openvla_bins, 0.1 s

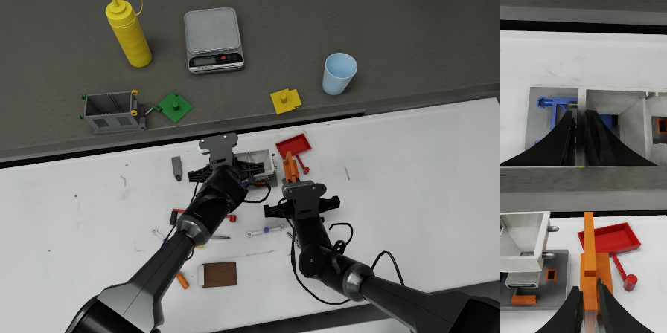R 101 43 745, -11 -59 80, 99 -12 5, 8. L -52 -3 755, -4 -20 98, 99 -13 1, 5. Camera 794, 0 -38 -92

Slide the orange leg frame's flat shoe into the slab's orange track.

128 128 128 128 128 128 0 128 128 129 128 127 128 0
